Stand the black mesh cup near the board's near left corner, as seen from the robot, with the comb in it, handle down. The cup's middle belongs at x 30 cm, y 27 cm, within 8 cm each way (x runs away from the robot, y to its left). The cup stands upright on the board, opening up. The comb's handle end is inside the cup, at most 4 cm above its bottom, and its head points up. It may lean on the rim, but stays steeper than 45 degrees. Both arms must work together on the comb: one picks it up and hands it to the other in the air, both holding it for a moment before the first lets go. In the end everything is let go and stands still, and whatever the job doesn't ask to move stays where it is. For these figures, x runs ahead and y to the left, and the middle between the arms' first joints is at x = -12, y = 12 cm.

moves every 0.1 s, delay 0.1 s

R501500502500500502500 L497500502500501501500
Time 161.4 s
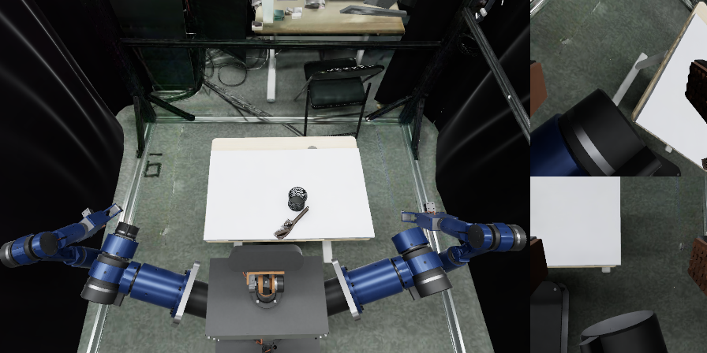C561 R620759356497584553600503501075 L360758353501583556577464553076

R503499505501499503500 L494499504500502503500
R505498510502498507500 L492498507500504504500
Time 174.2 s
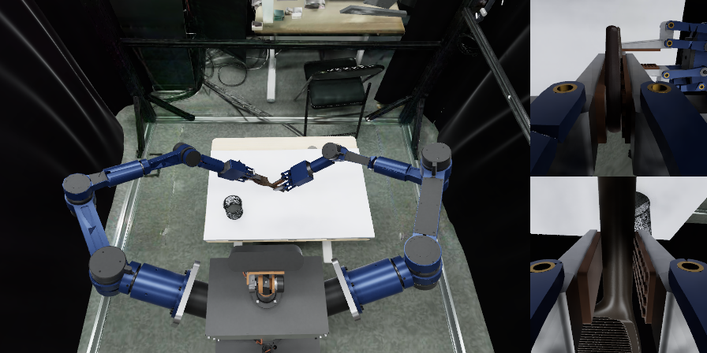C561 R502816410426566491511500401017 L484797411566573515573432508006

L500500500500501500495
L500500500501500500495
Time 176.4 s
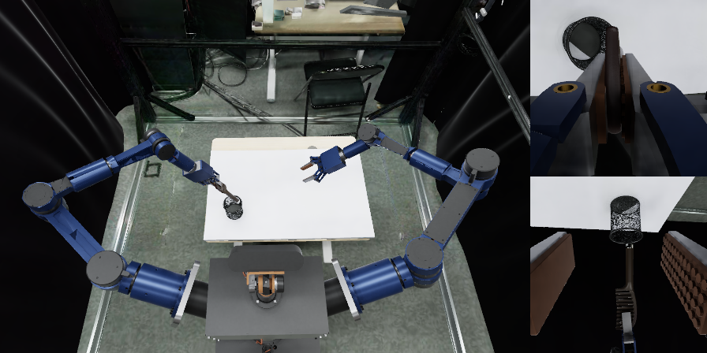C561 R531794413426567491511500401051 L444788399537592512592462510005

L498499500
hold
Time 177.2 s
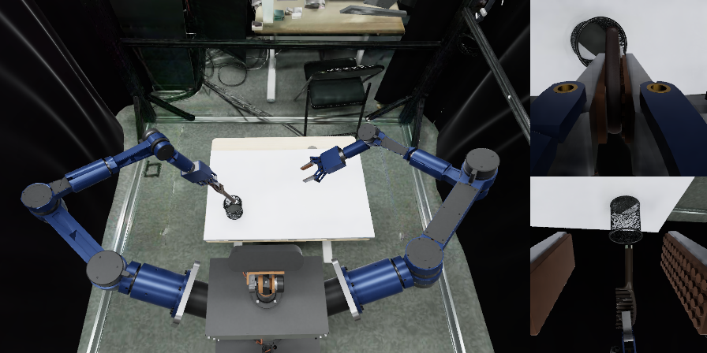C561 R531794413426567491511500401051 L442790399535593512593463510005

L499537500
L499542499
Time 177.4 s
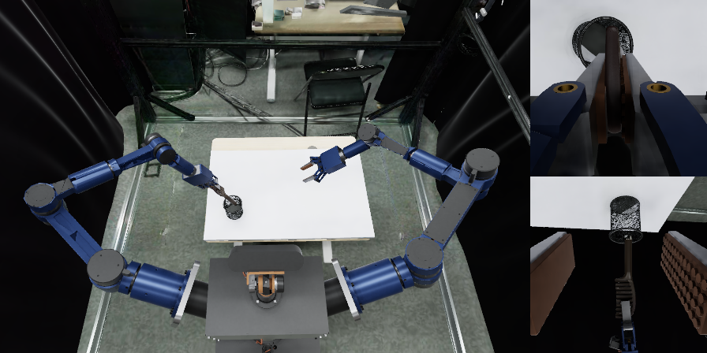C561 R531794413426567491511500401051 L442798399535593512593463510005

L499539498
L499535498
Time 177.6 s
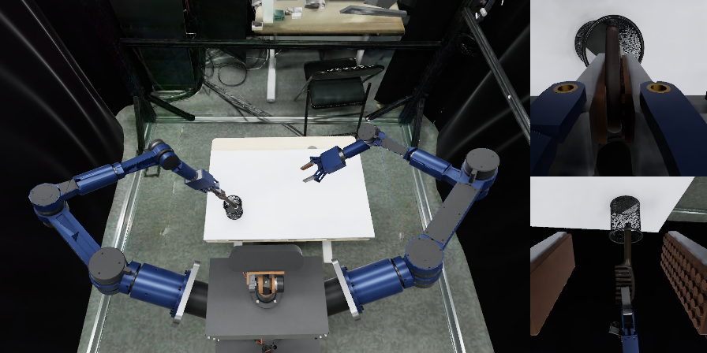C561 R531794413426567491511500401051 L442806399535593512593463510005

L500525499
L500517498
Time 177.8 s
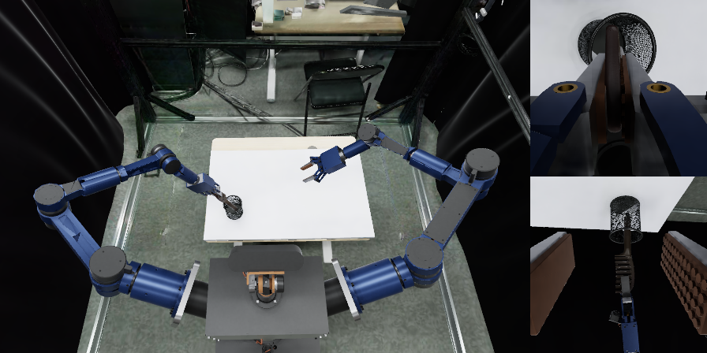C561 R531794413426567491511500401051 L442813399535593512593464510005

L500510499
L500505500
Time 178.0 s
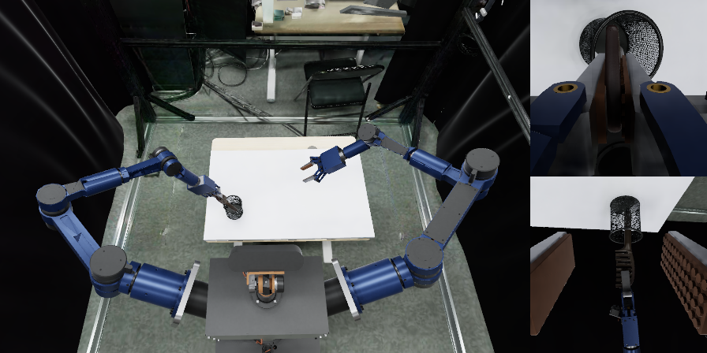C561 R531794413426567491511500401051 L442816399535593512593464510005

hold
hold
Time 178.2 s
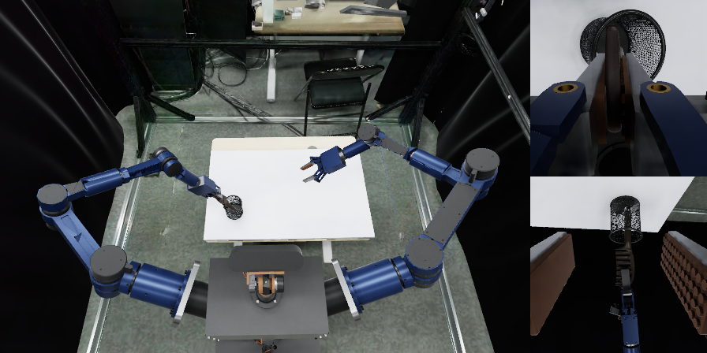C561 R531794413426567491511500401051 L442817399535593511593464510005

hold
hold
L499499500501500500540
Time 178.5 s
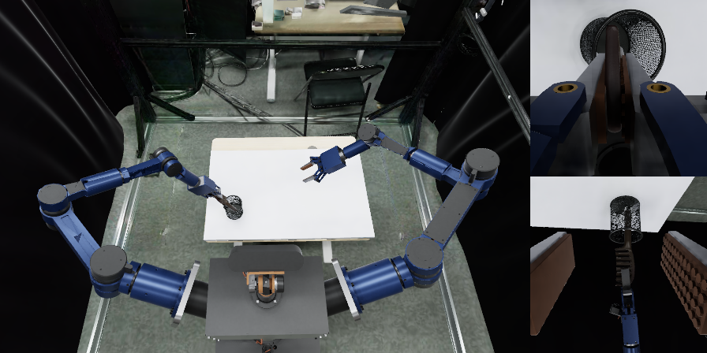C561 R531794413426567491511500401051 L442817399535593511593464510005

L499498500501500500540
L497494499500500500540
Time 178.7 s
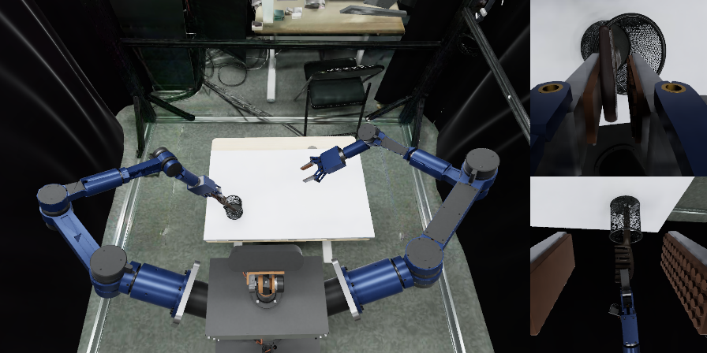C561 R531794413426567491511500401051 L441817399535593512593464509023

L496489498500500500540
L492479498500500500528
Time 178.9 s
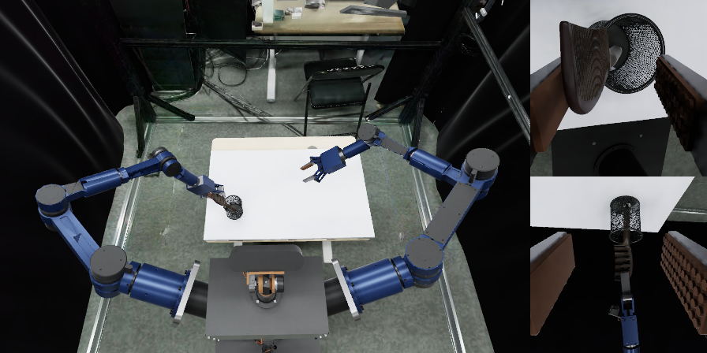C561 R531794413426567491511500401051 L441815399535593512593463510052

L489470497500500500516
L487465498
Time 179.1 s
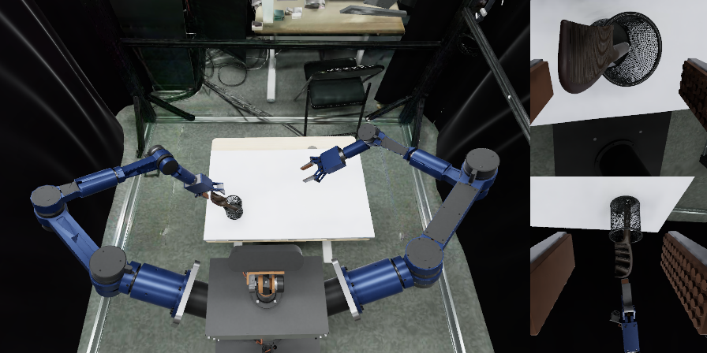C561 R531794413426567491511500401051 L439810398535593512593464510072

L486463498
L490473499
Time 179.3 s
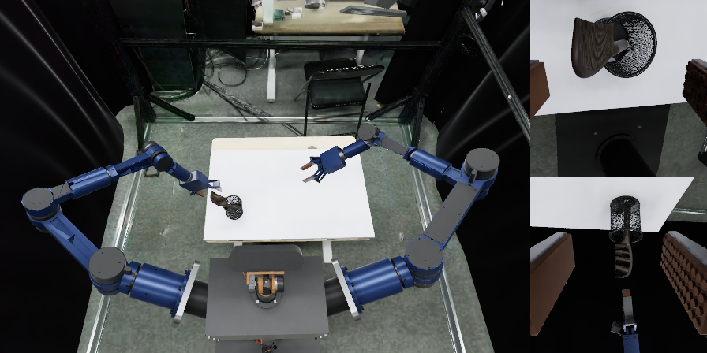C561 R531794413426567491511500401051 L436802397535593512593464510074

L494483499
L497492499
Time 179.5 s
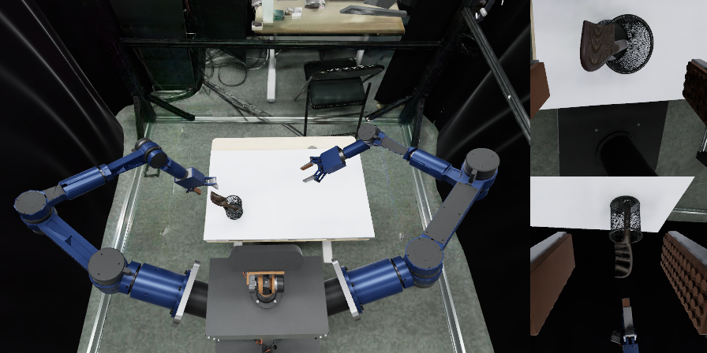C561 R531794413426567491511500401051 L434797397535593512593463510074

L499498501
hold
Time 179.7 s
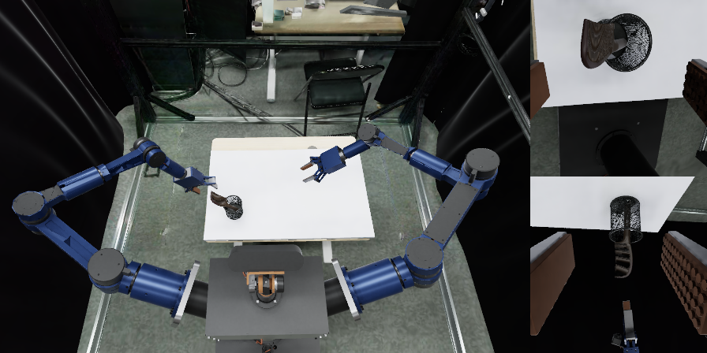C561 R531794413426567491511500401051 L434796397535593512593463510074

hold
hold
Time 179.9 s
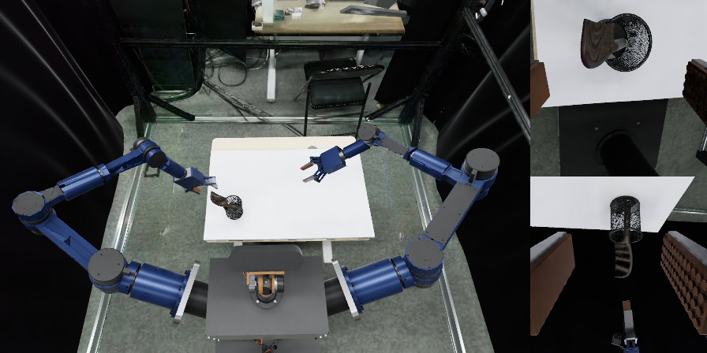C561 R531794413426567491511500401051 L434796397535593512593463510074

hold
hold
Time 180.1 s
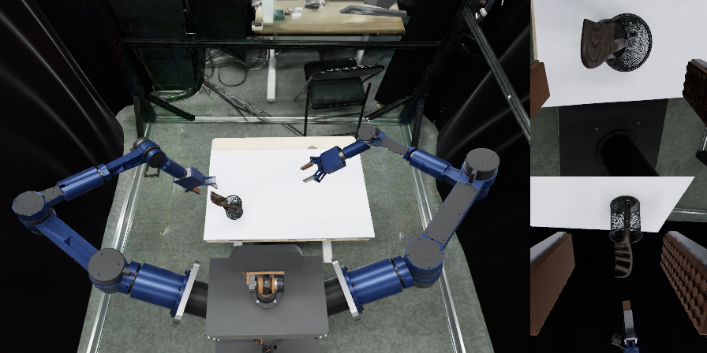C561 R531794413426567491511500401051 L434796397535593512593463510074

hold
hold
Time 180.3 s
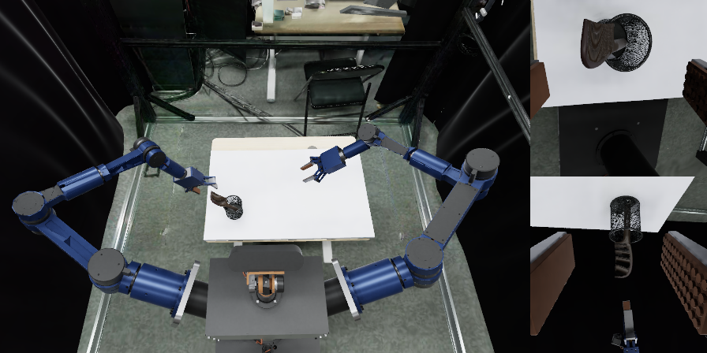C561 R531794413426567491511500401051 L434796397535593512593463510074

hold
hold
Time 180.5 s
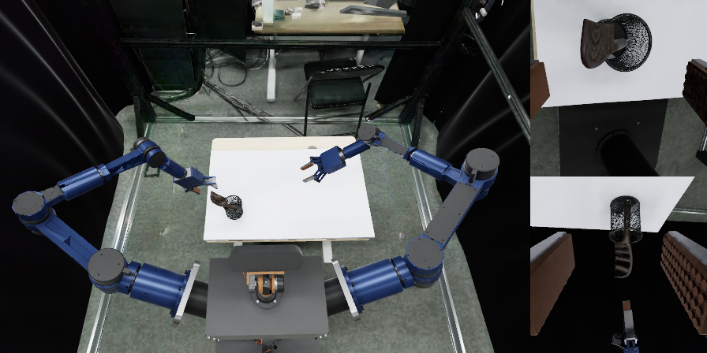C561 R531794413426567491511500401051 L434796397535593512593463510074

hold
hold
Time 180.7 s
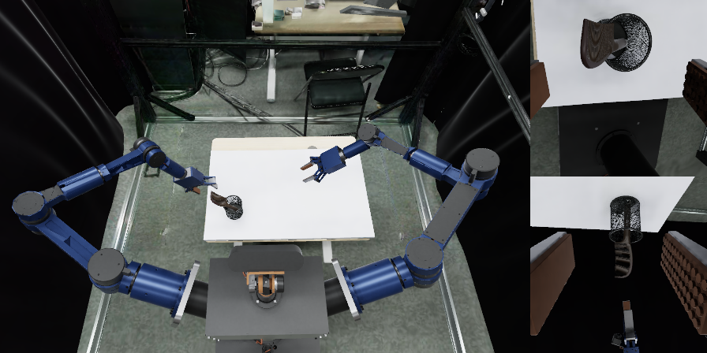C561 R531794413426567491511500401051 L434796397535593512593463510074

hold
hold
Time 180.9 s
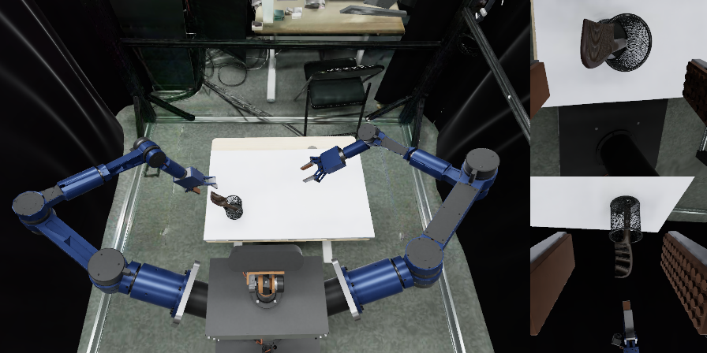C561 R531794413426567491511500401051 L434796397535593512593463510074

done
